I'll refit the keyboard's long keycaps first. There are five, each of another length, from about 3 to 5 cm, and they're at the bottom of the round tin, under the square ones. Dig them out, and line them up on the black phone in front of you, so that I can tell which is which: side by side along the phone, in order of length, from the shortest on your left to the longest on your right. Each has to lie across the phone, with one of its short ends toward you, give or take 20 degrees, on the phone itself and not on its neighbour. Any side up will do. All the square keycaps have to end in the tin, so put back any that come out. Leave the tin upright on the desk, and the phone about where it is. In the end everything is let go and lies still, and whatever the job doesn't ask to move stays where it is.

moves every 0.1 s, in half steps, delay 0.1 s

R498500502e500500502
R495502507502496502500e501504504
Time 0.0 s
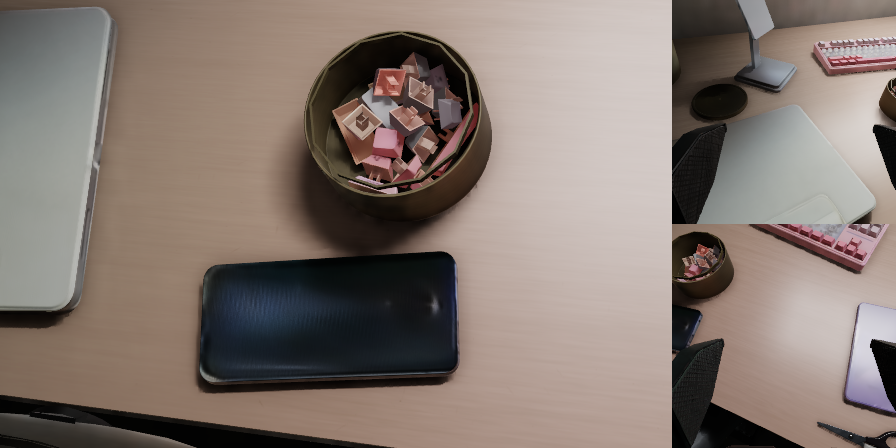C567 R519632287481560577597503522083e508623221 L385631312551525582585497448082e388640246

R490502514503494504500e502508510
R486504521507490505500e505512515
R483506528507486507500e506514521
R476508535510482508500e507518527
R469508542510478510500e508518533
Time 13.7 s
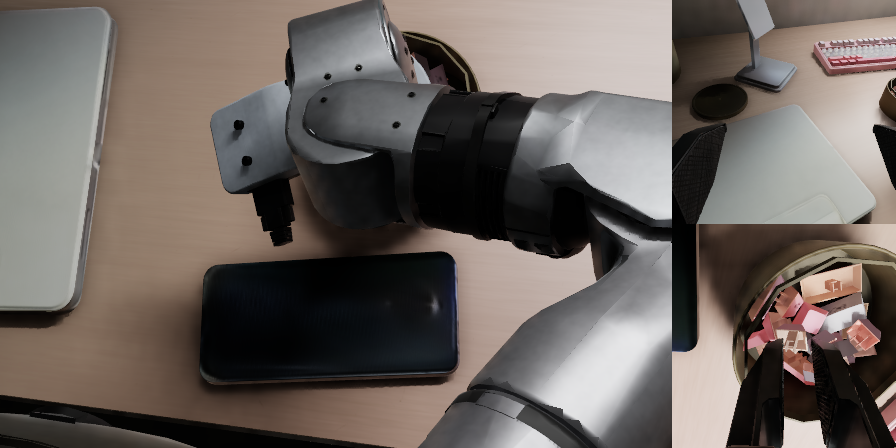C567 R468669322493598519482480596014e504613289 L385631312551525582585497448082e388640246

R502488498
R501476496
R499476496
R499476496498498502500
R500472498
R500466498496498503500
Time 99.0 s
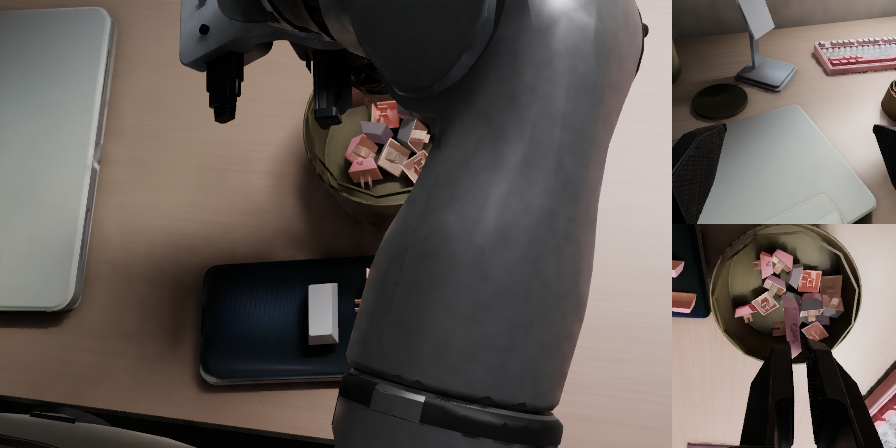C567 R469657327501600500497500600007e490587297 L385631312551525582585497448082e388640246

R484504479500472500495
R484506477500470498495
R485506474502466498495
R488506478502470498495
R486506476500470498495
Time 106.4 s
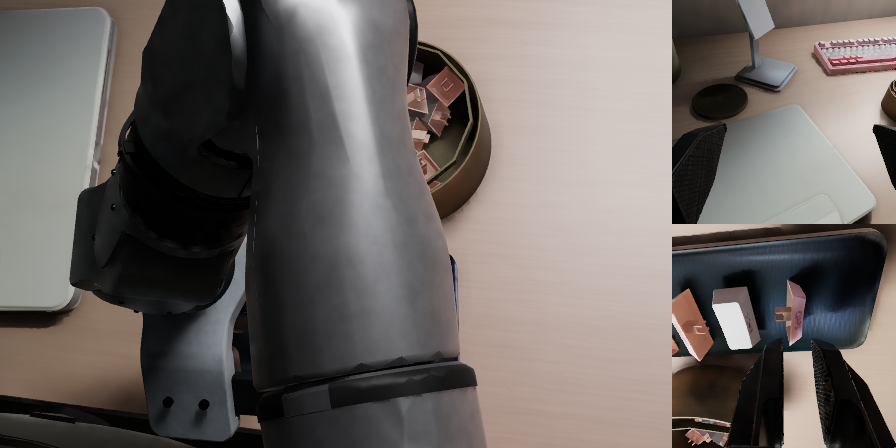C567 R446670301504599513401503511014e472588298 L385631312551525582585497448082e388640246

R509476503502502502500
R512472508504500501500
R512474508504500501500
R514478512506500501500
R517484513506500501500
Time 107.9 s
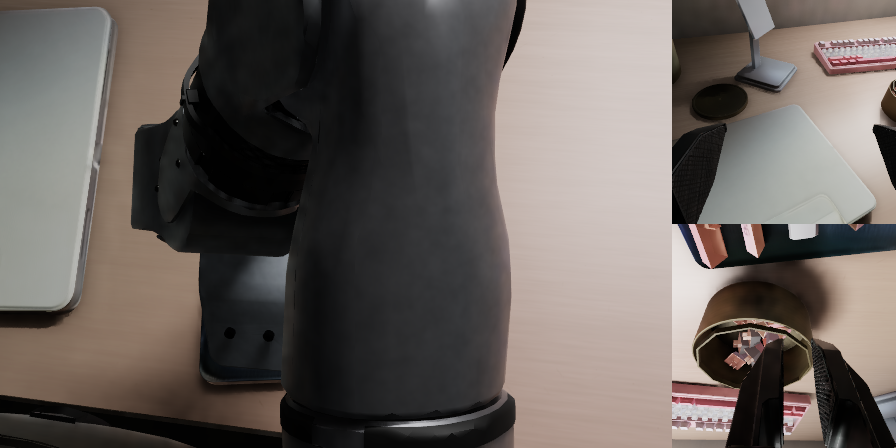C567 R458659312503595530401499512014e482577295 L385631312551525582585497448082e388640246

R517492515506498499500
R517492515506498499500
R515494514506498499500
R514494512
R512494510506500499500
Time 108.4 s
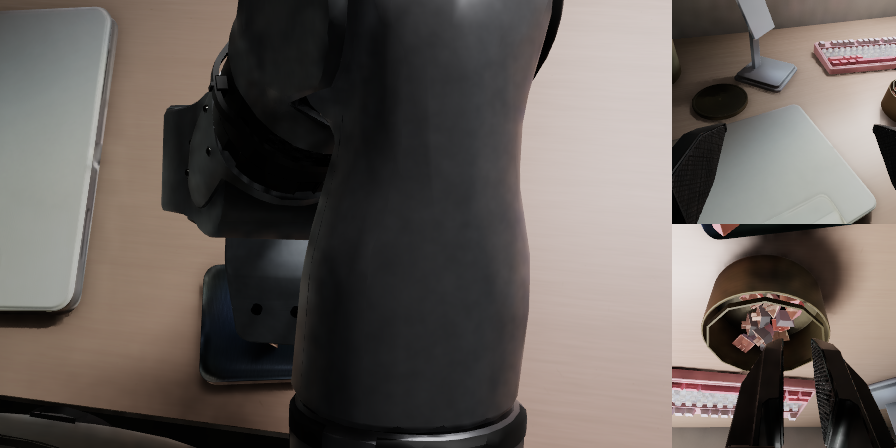C567 R461657315502594534401498512014e485576294 L385631312551525582585497448082e388640246

R512494510
R510496508e516504499
R513492514506500499500e522502496
R515488516508500501500
R516482519510498500500
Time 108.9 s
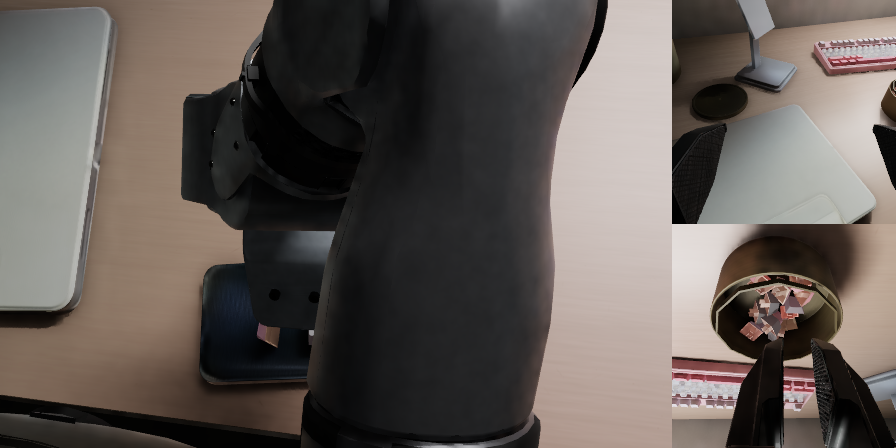C567 R463656318502593537401497512014e487575294 L385631312551525582585497448082e388640246

R517484515508498501500
R510492508
R504500501
hold
hold
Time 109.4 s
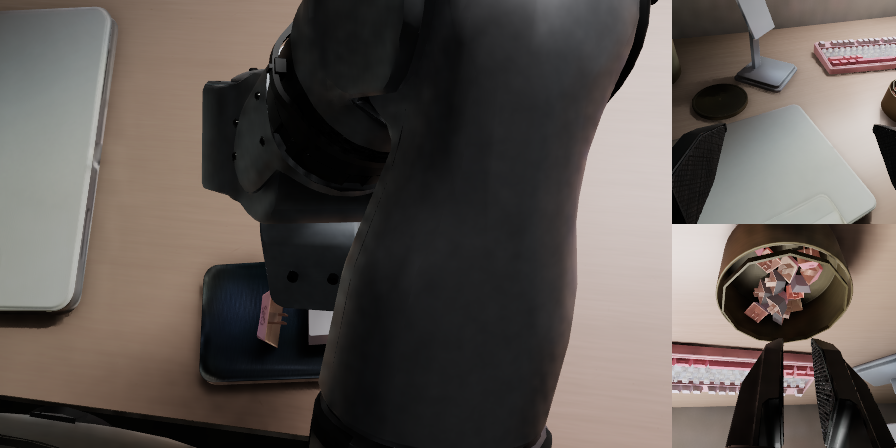C567 R465654320501591541401496512014e490574292 L385631312551525582585497448082e388640246

R500508510498500498487
R499516518498500498487
R500516520
R500518522
R501518526498500498500e506524509
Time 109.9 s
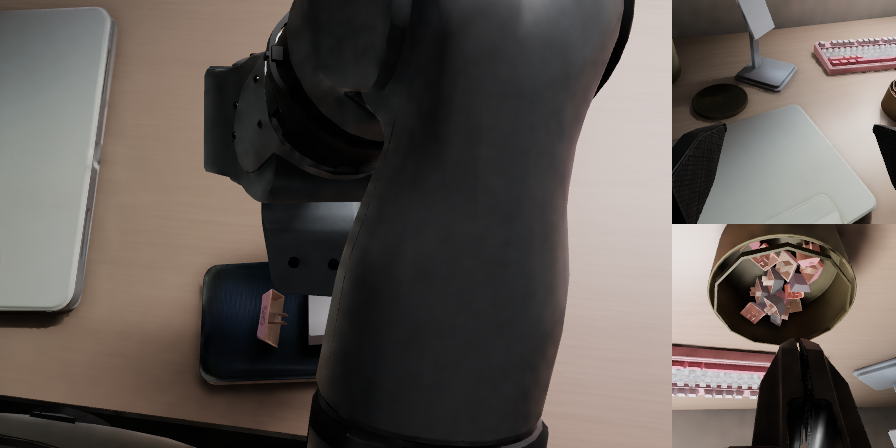C567 R465656323502591540401497512000e489576294 L385631312551525582585497448082e388640246

R501522528e506528511
R498512523
R496508523500500500500
R496512521
R496516523498500498500
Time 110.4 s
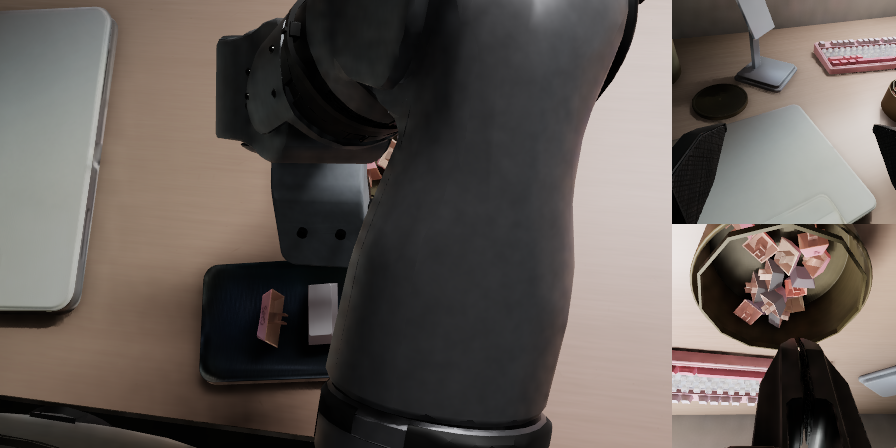C567 R466660328503592539401498512000e489580295 L385631312551525582585497448082e388640246

R496514523
R497510519
R499510516
R498512513e505520505
R498512513498500500500e507522505
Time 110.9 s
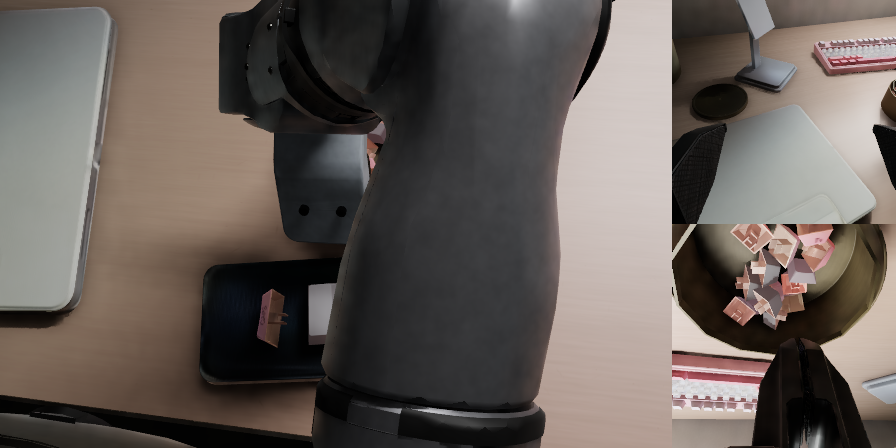C567 R465663331503592538401499512000e488583297 L385631312551525582585497448082e388640246

R496508513
R497504517
R498506513
R497508509
R497506509
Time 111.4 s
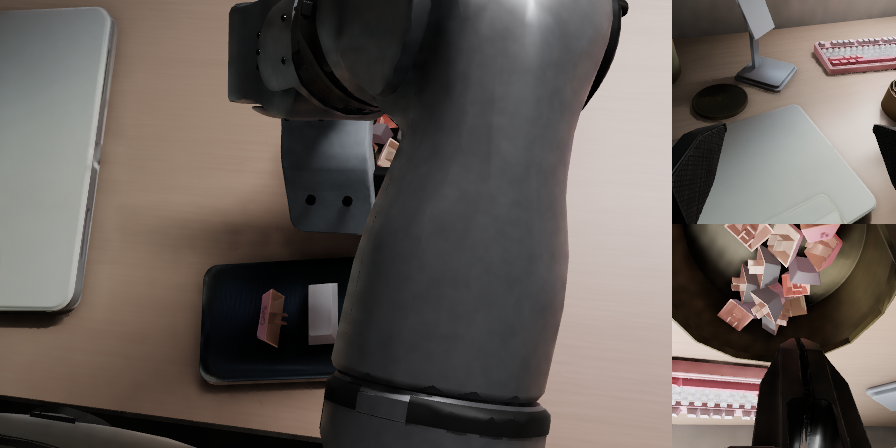C567 R465666333503593537401499512000e488587298 L385631312551525582585497448082e388640246

R497506507
R497506507
R499508506
R499508506
R501508508
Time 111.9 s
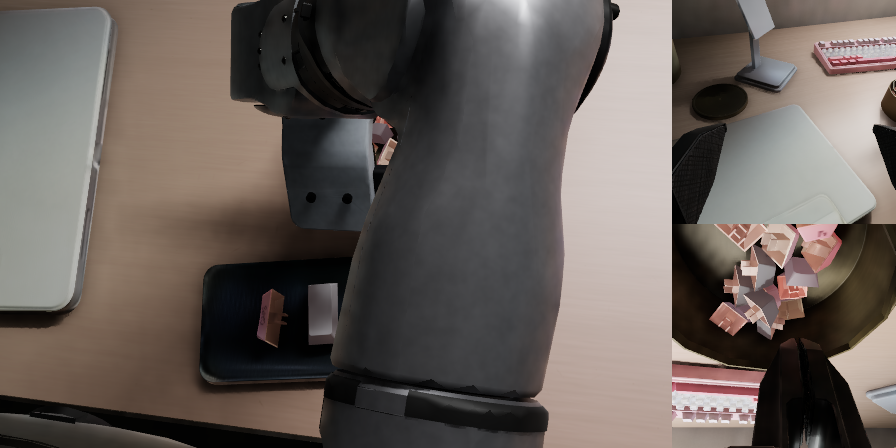C567 R465667334503593537401499511000e487589298 L385631312551525582585497448082e388640246

R501510506
R501510506
R501508506
R501506506
R501502504
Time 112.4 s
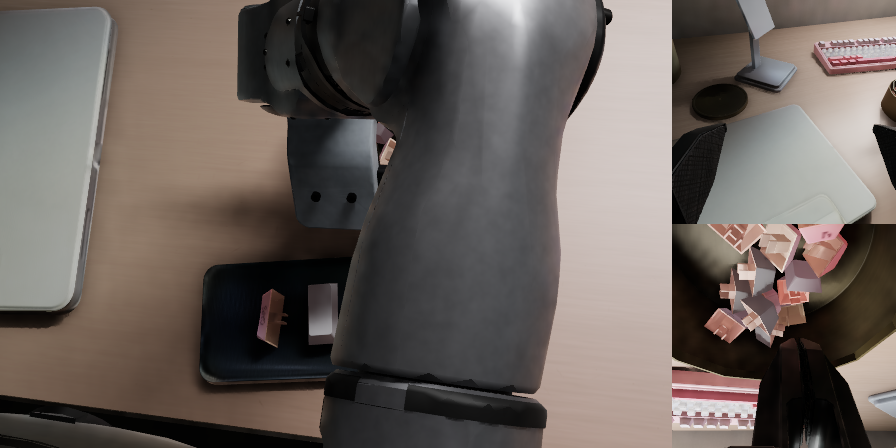C567 R465669335503593537401498512000e487591298 L385631312551525582585497448082e388640246

hold
hold
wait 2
R501504504500502500500
R503508506498504500500
R503512508
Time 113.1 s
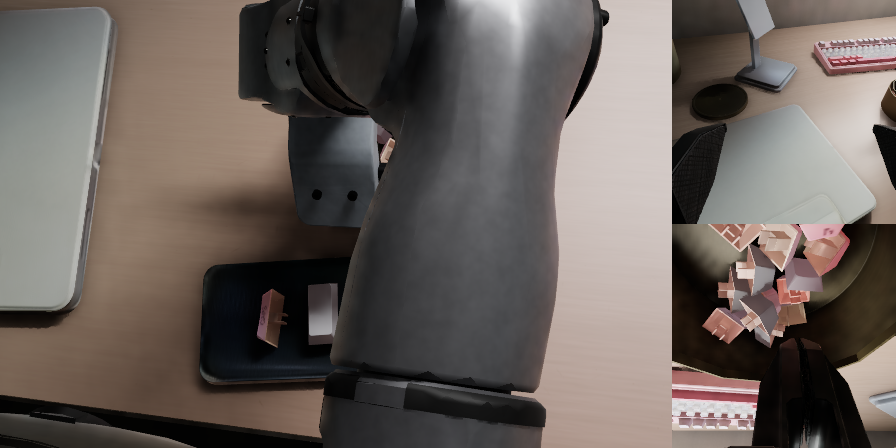C567 R465670335503593537401499512000e487592299 L385631312551525582585497448082e388640246

R503514508
R501514506
R503514506
R501508504
R503502504
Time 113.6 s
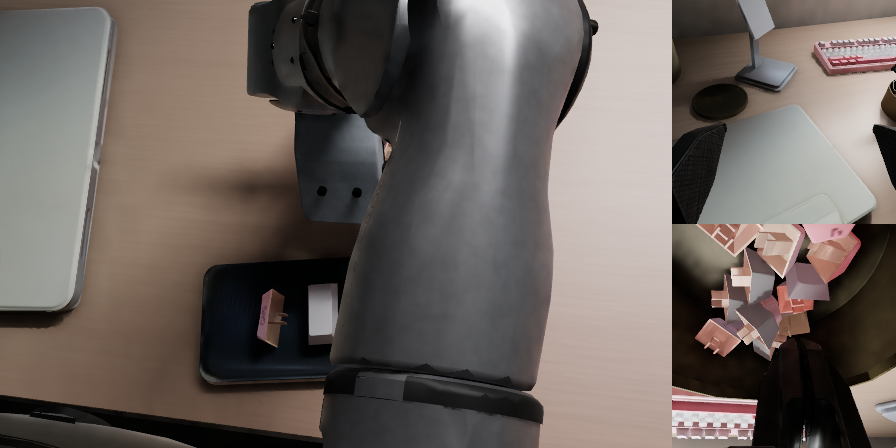C567 R465673336503593536401499513000e486594299 L385631312551525582585497448082e388640246

R508500499499502496500
R515500493497502492500
R521500490494502489500
R520498488494500489500e510500498
R523498490494500489500e512500498
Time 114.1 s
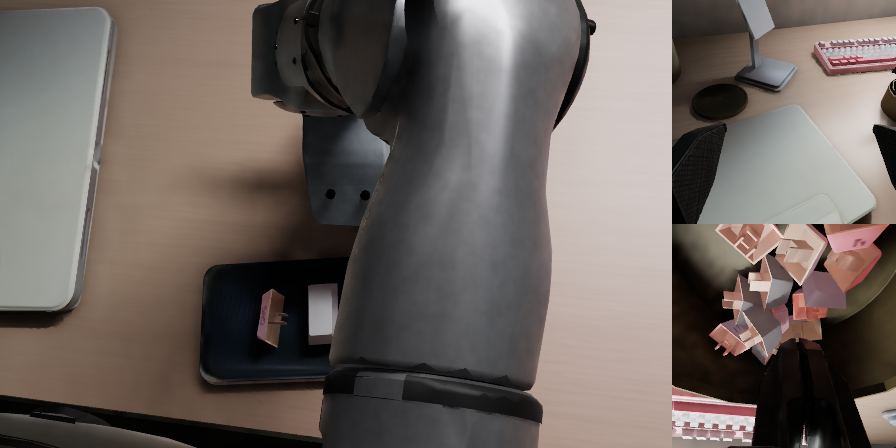C567 R468673335509594534401504513000e486594299 L385631312551525582585497448082e388640246

R519496491494500491500
R516498487494500489500
R518498489494500489500
R511486494497500492500
R504474497
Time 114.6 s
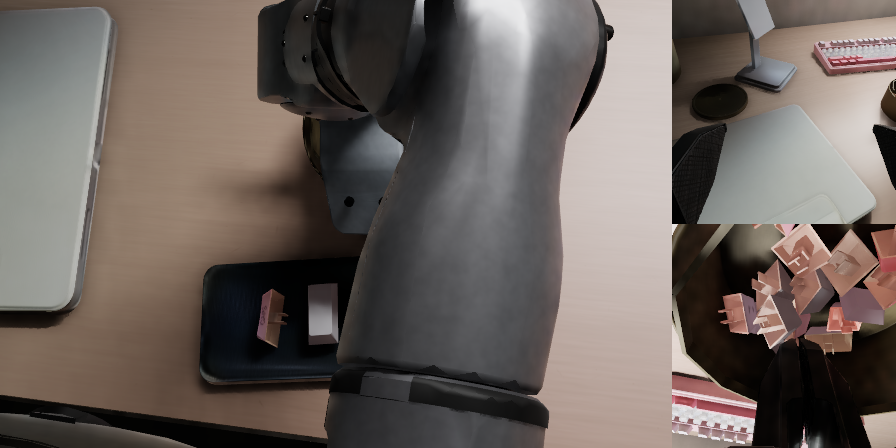C567 R472673333515594530401511513000e487594299 L385631312551525582585497448082e388640246

R500474500
R495474495
R494470491
R492466487
R492466487
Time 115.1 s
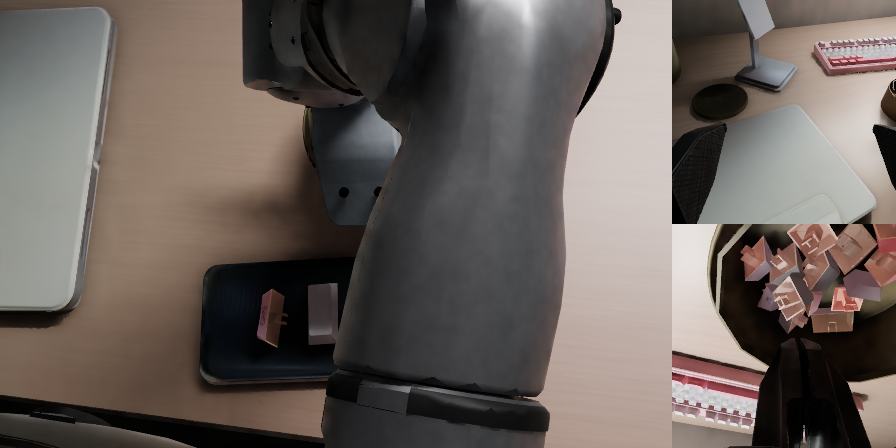C567 R472667332516594530402513512000e488588298 L385631312551525582585497448082e388640246

R492474489
R490476488499494504525
R487478484497488507525
R482474481497482507517
R480474479497480507500
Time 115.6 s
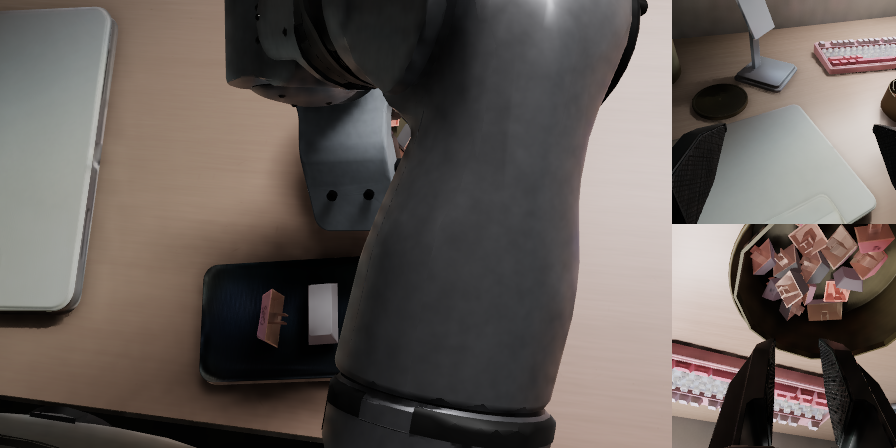C567 R471661329513595530401511507024e490583296 L385631312551525582585497448082e388640246

R482478481497484507500e517486491
R482480481497484507500e519488491
R480480479499482506500
R480478477497480507500
R480480481499484506500
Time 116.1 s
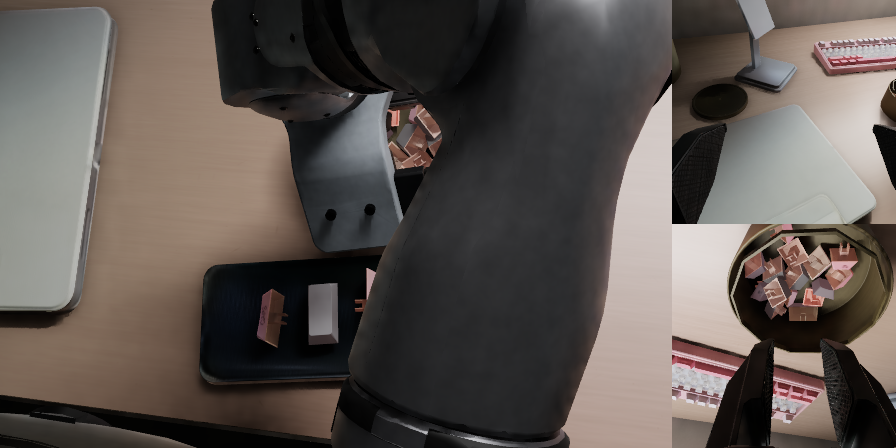C567 R468657325506596529400507495024e493580294 L385631312551525582585497448082e388640246

R486488488499490504500
R491494494
R494496499
R494496501
R494496501
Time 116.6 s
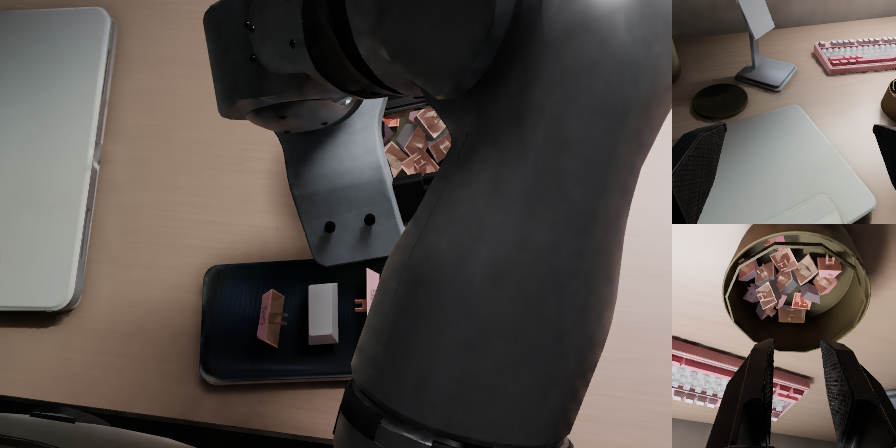C567 R467656323503596528401506491024e494579293 L385631312551525582585497448082e388640246

R494496501
R496496501
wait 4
R499508508500500500491
R501516518502502502491
R502524524502502502495
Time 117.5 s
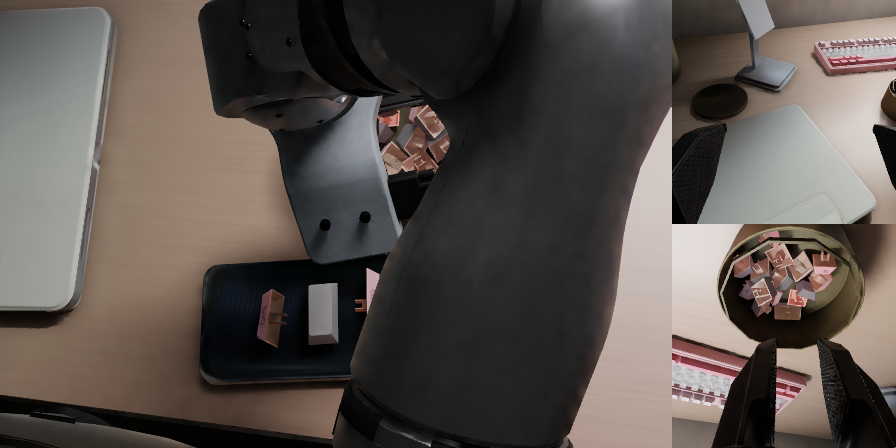C567 R466656324502596529401505490019e493579293 L385631312551525582585497448082e388640246

R505518517
R505520517
R505522517
R506526521500504500500
R506524523
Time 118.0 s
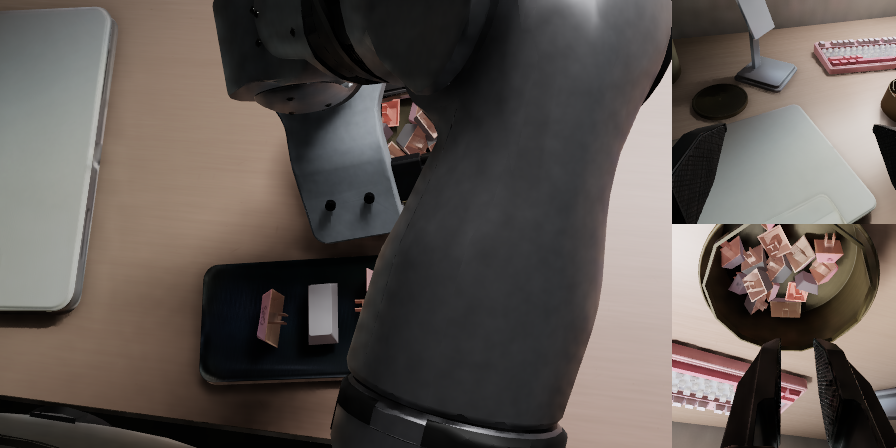C567 R466660329501595530400504491016e492583295 L385631312551525582585497448082e388640246

R507518515
R506518513
R506520509
R506522509502502498500
R506518509
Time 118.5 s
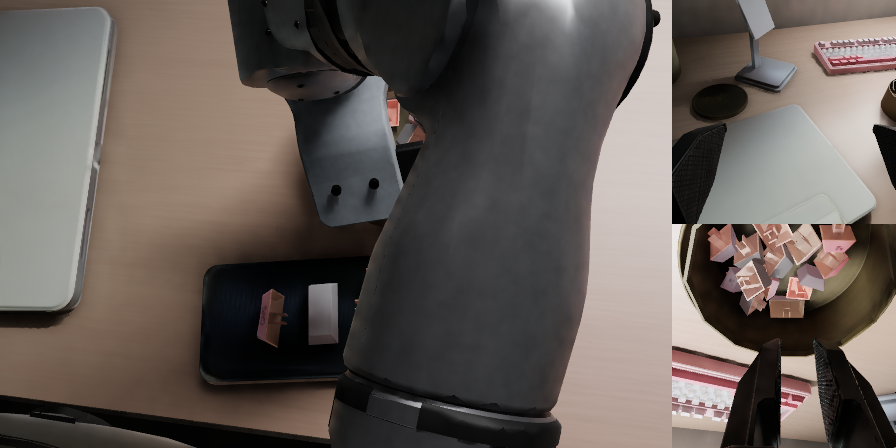C567 R466664331501595530400503492016e490586297 L385631312551525582585497448082e388640246

R506516511
R506516511
R508516509
R507514505
R507514503
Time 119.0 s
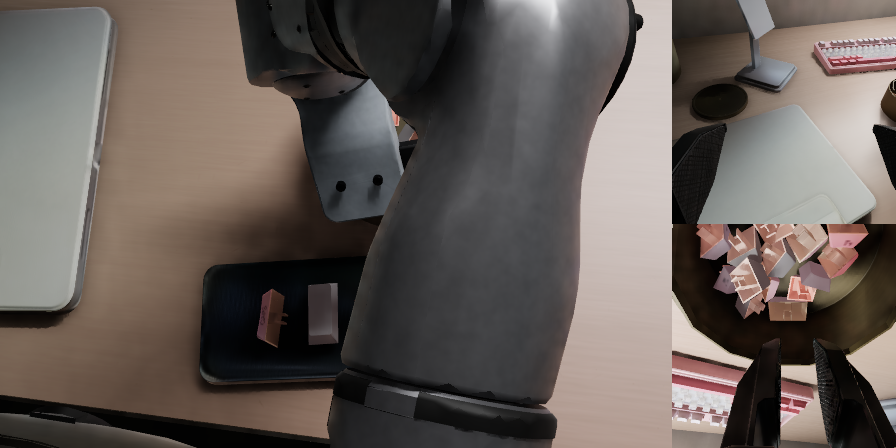C567 R466666334501595531400503493016e489589298 L385631312551525582585497448082e388640246

R505514503
R505514503
R507514503
R507514503
R507514503
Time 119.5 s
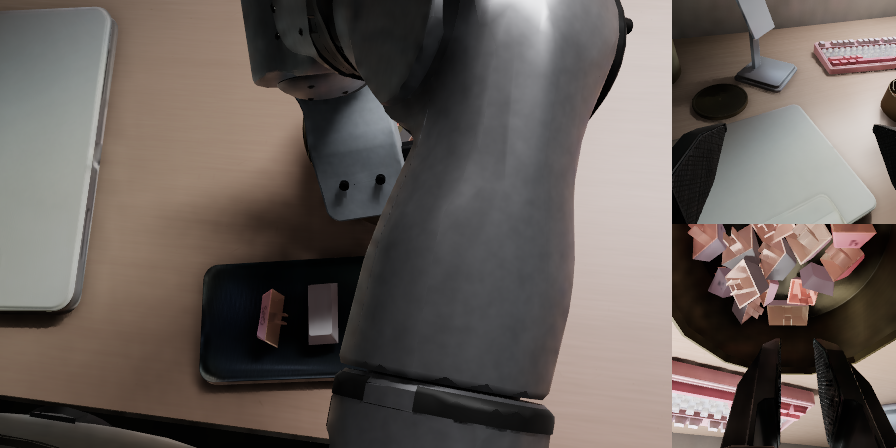C567 R466669334501595531400503493016e488591298 L385631312551525582585497448082e388640246

R507514503
R507514503
R507514503
R507512503
R506510501
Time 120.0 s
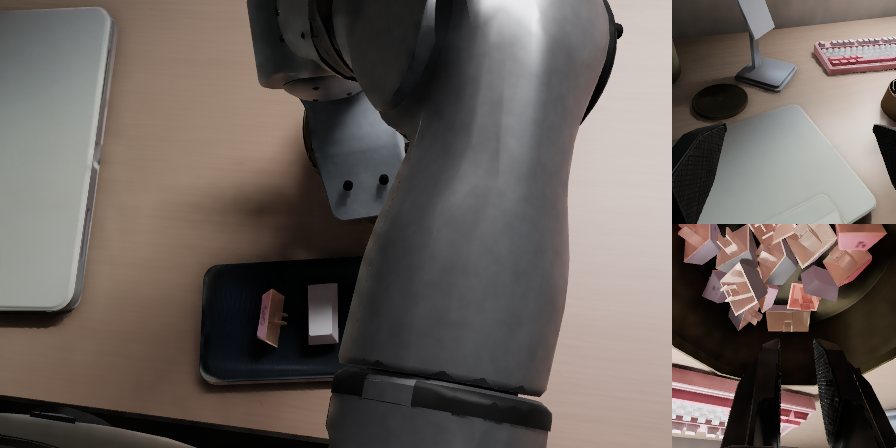C567 R466671335501595531400503493016e488593298 L385631312551525582585497448082e388640246

R506506499
R506506499
R506506499
R506504499
R504504499
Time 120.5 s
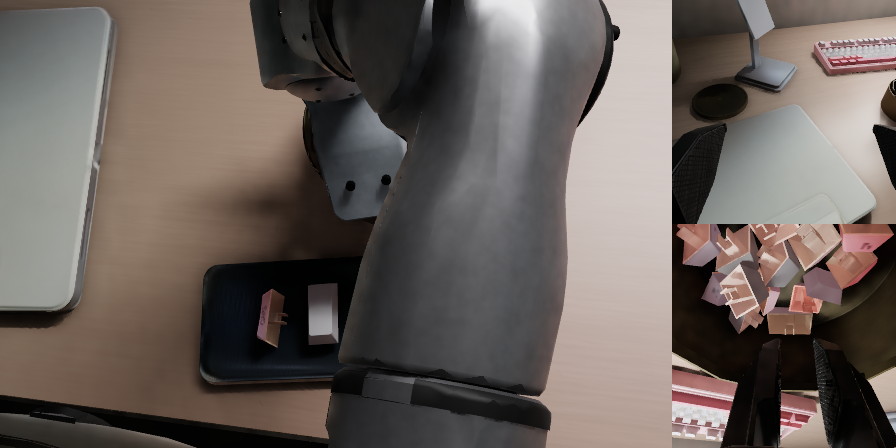C567 R466671335501595531400504493016e487593299 L385631312551525582585497448082e388640246

hold
hold
hold
hold
R500504502
R502508502
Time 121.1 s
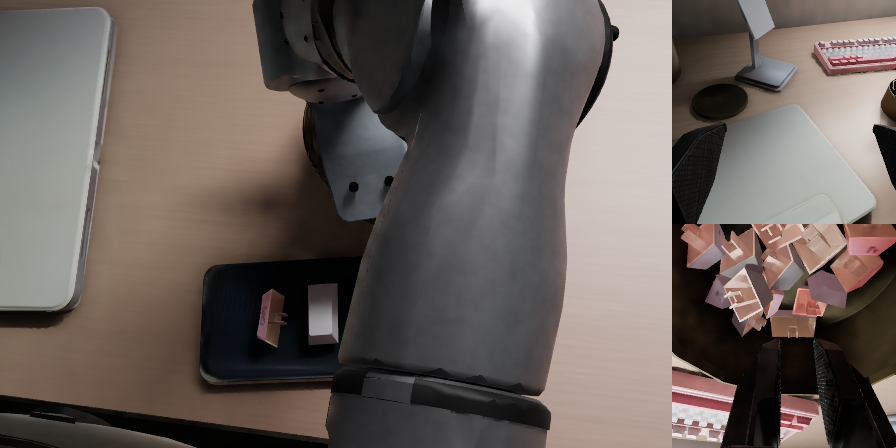C567 R466672335502595531400504493016e487594299 L385631312551525582585497448082e388640246

R503512504
R503514506
R501512506
R501510508
R501506504
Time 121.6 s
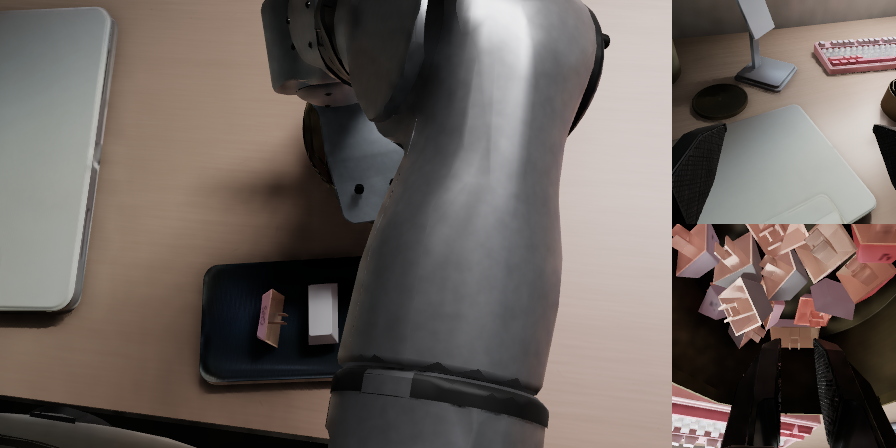C567 R466675336501595531400504493016e487596299 L385631312551525582585497448082e388640246

R503502504
hold
hold
R502500502502500500484
R502500502502500500484
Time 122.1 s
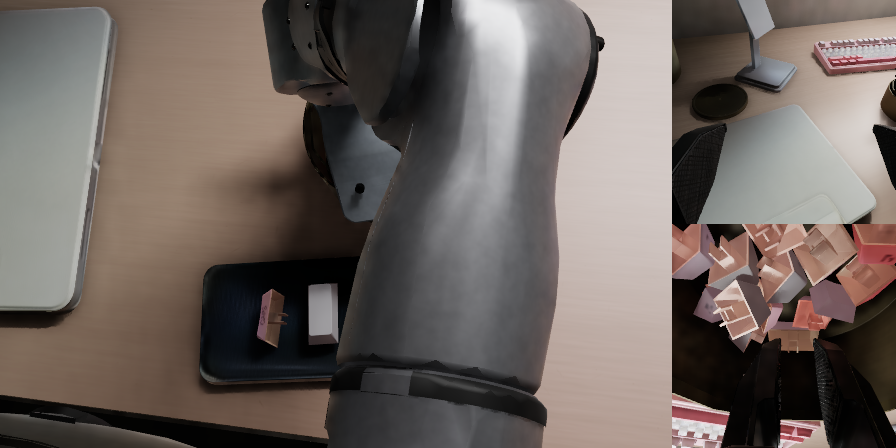C567 R466675336501595531400504493011e486596299 L385631312551525582585497448082e388640246

hold
hold
hold
hold
R501492496
R501484494
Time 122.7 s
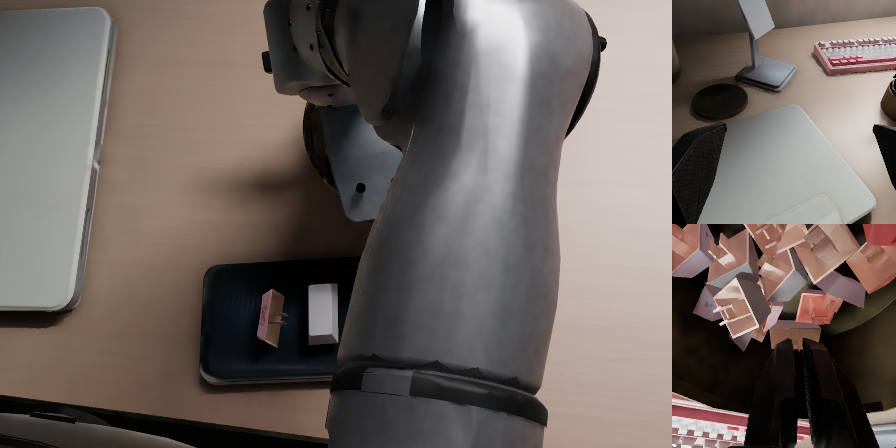C567 R467675336501595531400504493004e487596299 L385631312551525582585497448082e388640246

R500474488
R496468487
R491472485
R487472486495504505497
R488468488489510506497
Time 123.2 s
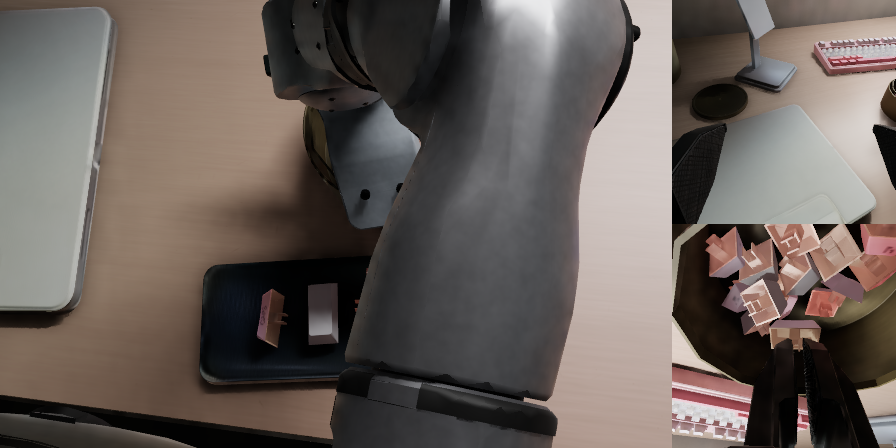C567 R468670333503595531400505493004e489591298 L385631312551525582585497448082e388640246

R490470490487512506497
R488468490483518507497
R490466492479522508497
R489472494481518508497
R488470492479520508497
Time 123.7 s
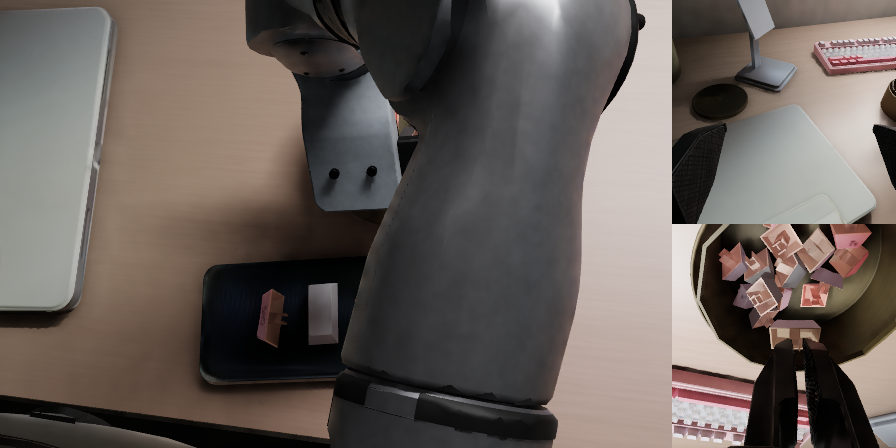C567 R468664331503598518400502506004e489588298 L385631312551525582585497448082e388640246

R488466490477524508497
R486472490483520507497
R484472489481520508497
R485468484479522506497
R484472491483518507497
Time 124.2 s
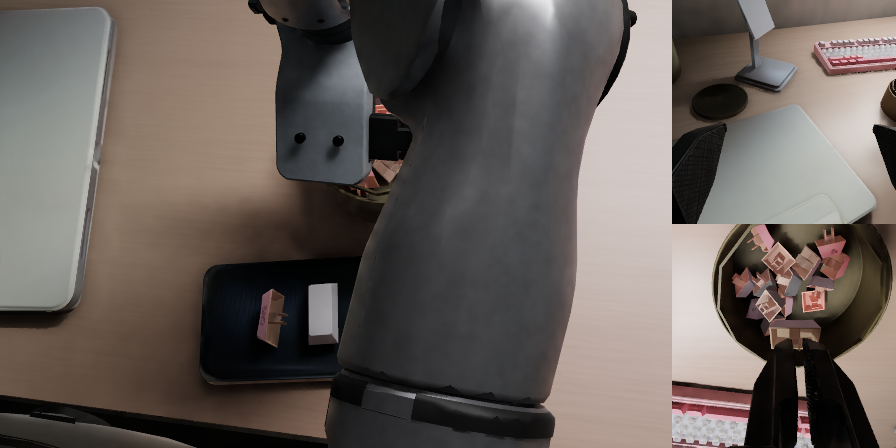C567 R468660329504600504402503521004e489588298 L385631312551525582585497448082e388640246

R485482495491510506497
R486490501
R488494500
R488494502
R488494502
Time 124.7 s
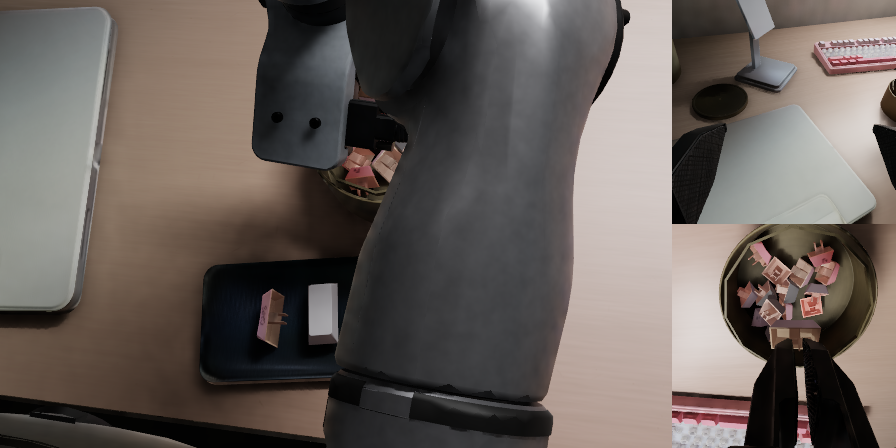C567 R468658328503600498404503527004e488588298 L385631312551525582585497448082e388640246

R492494501
R494496501
R496496501
hold
hold
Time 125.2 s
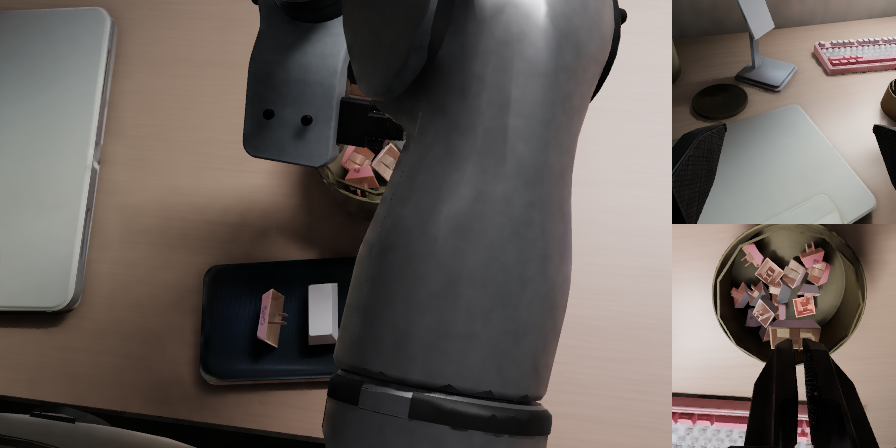C567 R467657328501600498404502527004e488587298 L385631312551525582585497448082e388640246

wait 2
R492502491500512500497
R485504482500524498497
R482504479500530498497
R482506479500532498497
R482506477500534498497
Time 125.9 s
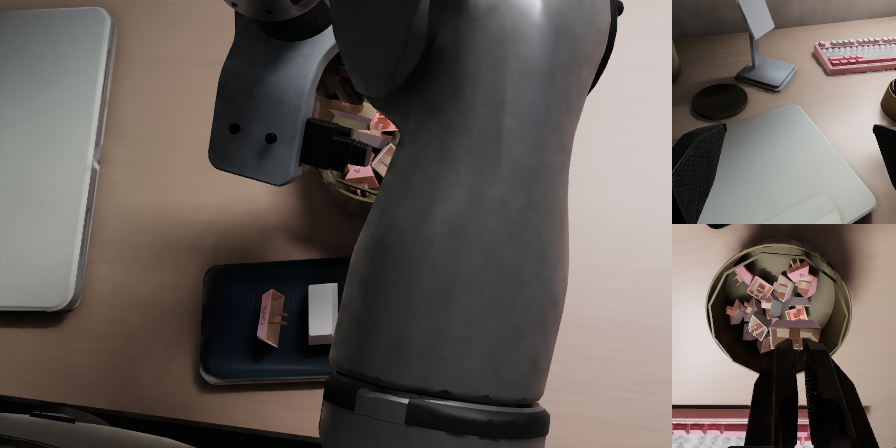C567 R464657325502600498407502538004e488586297 L385631312551525582585497448082e388640246

R482504477499532496497
R479504475499532496497
R479504475499534496497
R480506477500532498497
R480504477500532498497
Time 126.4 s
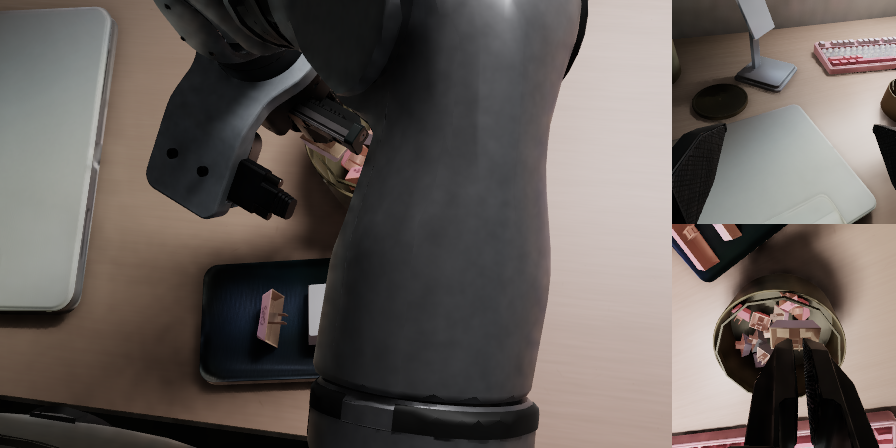C567 R459658320504600497421505561004e485583297 L385631312551525582585497448082e388640246

R478504478500532498497
R480504477502532498497
R480506477502532498497
R480506477502534498497
R482506477502532498497
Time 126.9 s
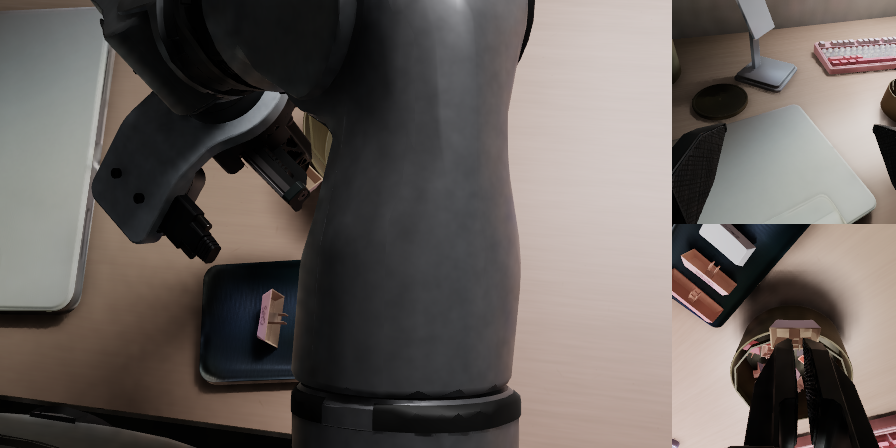C567 R454659315505600496437506578004e481582297 L385631312551525582585497448082e388640246

R482506479502532498497
R482508477501532496497
R480510479502532498497
R482510479502534498497
R482512477500534498497
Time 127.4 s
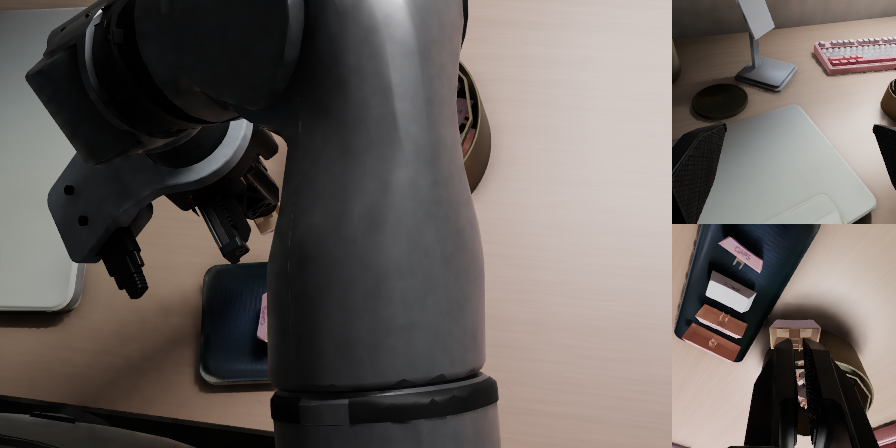C567 R450660310506600497457505590004e476584298 L385631312551525582585497448082e388640246

R482512479499532496497
R482512479502532498497
R482514479502534498497
R484512479502532498497
R482512479501532496497
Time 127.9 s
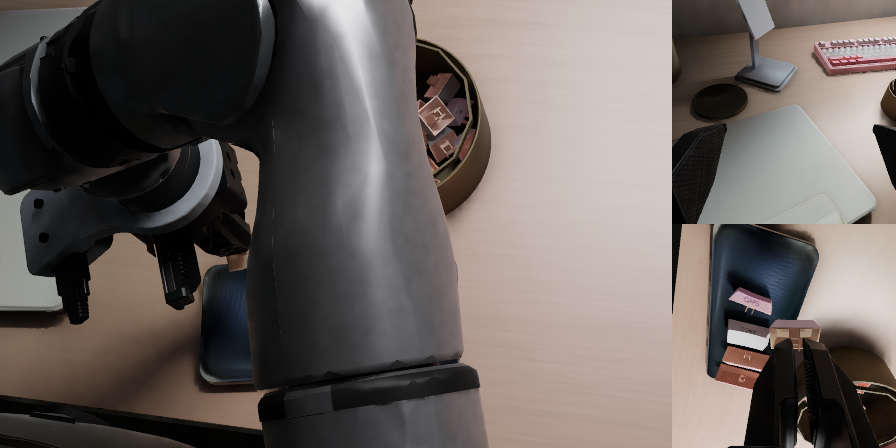C567 R445663305507600496480505598004e471588298 L385631312551525582585497448082e388640246

R484510481501530496497
R484510481500530498497e488534502
R489508486500522498497e494526501
R492510487500514498497
R492512489502510500497
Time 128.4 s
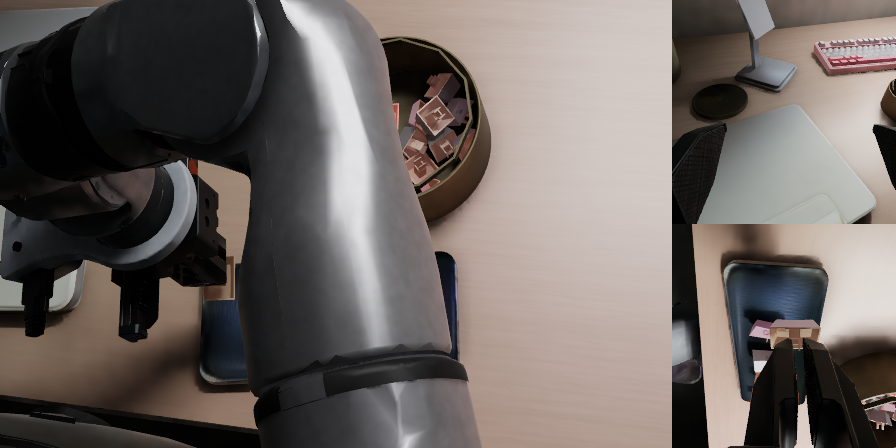C567 R442664302508600496498504600004e468594298 L385631312551525582585497448082e388640246

R492516487500508500497
R492516487498508500497
R492514491498506500497
R494514491498506500497
R497510492
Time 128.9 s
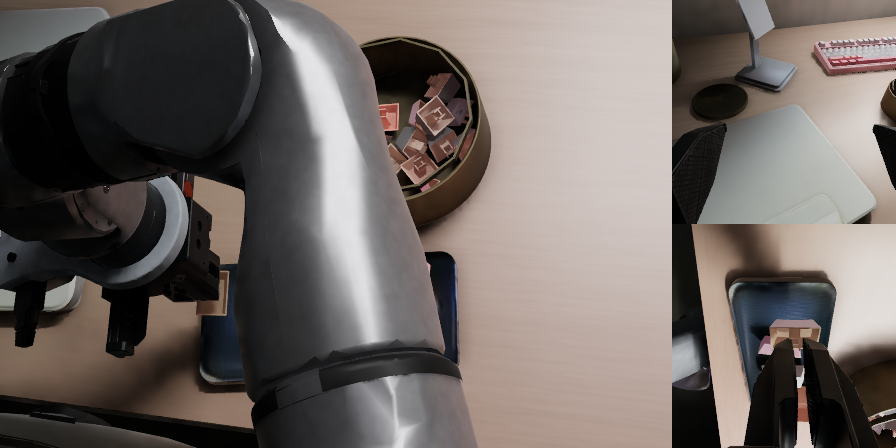C567 R440667300508600496504503600004e467596298 L385631312551525582585497448082e388640246

R499510494
R501512496
R501514496
R502516498
R500516498
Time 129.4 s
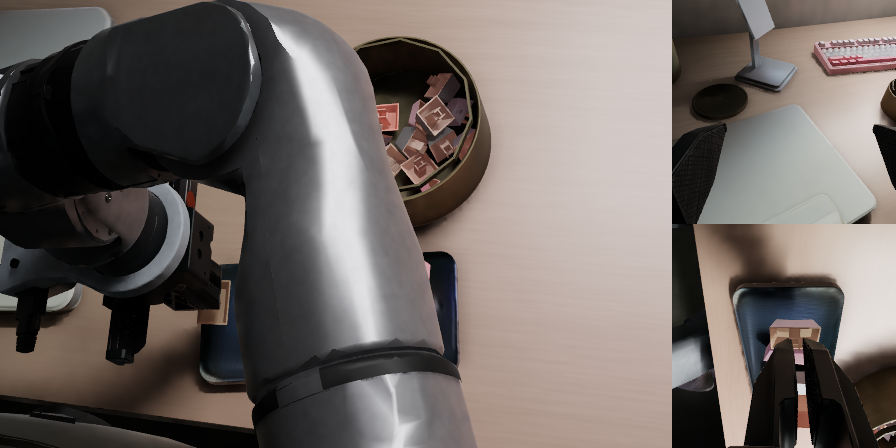C567 R440669300508600495505504600004e466598298 L385631312551525582585497448082e388640246

R500516498
R502516498
R502514500
R502514500
R500514500
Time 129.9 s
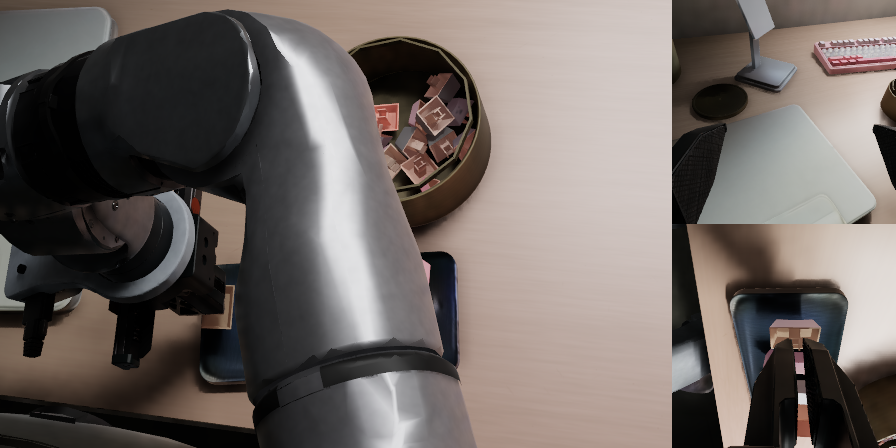C567 R440671300508600496505504600004e466599298 L385631312551525582585497448082e388640246

R502516498
R502514498
R502510498
R500508498
R502506498
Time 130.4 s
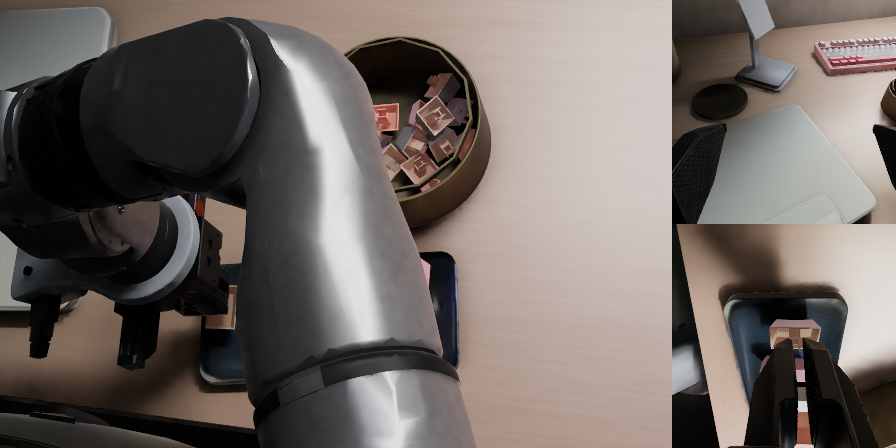C567 R440672300508600496505504600004e466600297 L385631312551525582585497448082e388640246

R502506498
R502504498
hold
hold
R500500500502500500514
